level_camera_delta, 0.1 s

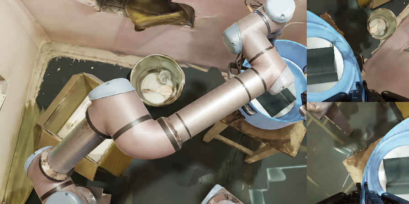R 507 1132 239, 7 99 -12, -50 13 85, 6. L 363 1136 486, 12 99 7, -51 0 86, 5. Camera 1369, 0 97 24, 100 0 0

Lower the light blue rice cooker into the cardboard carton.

R435490505501492500494 L419487493501492500495
